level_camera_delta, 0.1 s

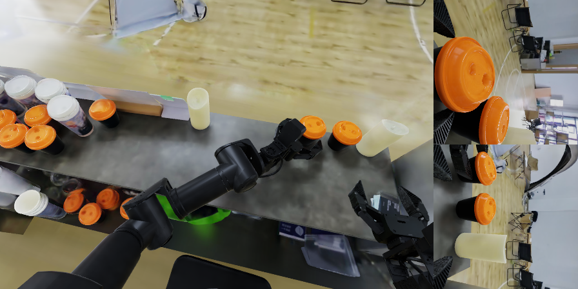R 423 546 194, 15 26 96, 99 -1 -15, 95. L 329 634 403, 76 26 59, 61 0 -79, 92. Camera 678, 0 88 48, 100 0 0

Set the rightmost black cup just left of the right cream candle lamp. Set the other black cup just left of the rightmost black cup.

R496499500500500501499 L499501500500500499502
